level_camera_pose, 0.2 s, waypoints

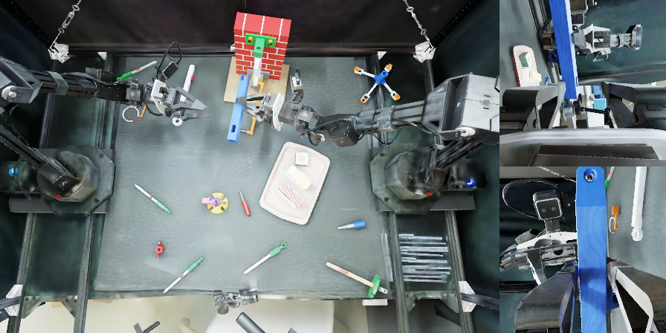R -14 711 338, -89 18 41, 19 98 -2, 22. L -105 691 308, 98 -4 -20, -6 -100 -8, 40. Camera 877, 1 97 23, 100 -1 0
R496678335411518541519598498022 L474673327598496480494400492040

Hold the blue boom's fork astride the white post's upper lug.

R495675335410511543513599503000 L476674326598496479495400494041
